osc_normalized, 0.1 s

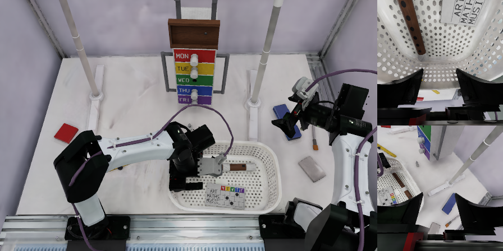R 292 -272 240, 64 67 -37, 76 -61 21, 89. L 156 47 59, -3 -14 -99, -100 3 3, 89. Camera -175 0 944, 51 2 -86, 0 -100 -2

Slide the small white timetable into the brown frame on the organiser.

[0.000, 0.000, 0.000, 0.000, 0.000, 0.000, -1.00, 0.003, -0.003, 0.003, 0.000, 0.000, 0.000, -1.00]
